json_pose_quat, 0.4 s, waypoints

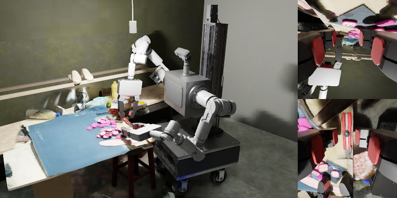R 451 -217 45, 13 1 -99, -99 -4 -13, 57. L 500 -19 43, 20 -95 -26, 98 21 -1, 74. Base. Camera 1000 1547 855, -36 -87 -34, -92 38 0
{"right": {"position": [0.451, -0.217, 0.045], "rotation": [0.048, -0.718, 0.693, -0.045], "gripper": 0.057}, "left": {"position": [0.500, -0.019, 0.043], "rotation": [0.470, 0.498, 0.618, -0.386], "gripper": 0.074}, "base": [0.000, 0.000, 0.000]}

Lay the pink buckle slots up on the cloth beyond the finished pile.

{"right": {"position": [0.453, -0.218, 0.120], "rotation": [0.049, -0.715, 0.696, -0.045], "gripper": 0.106}, "left": {"position": [0.500, -0.019, 0.044], "rotation": [0.471, 0.497, 0.618, -0.387], "gripper": 0.070}}
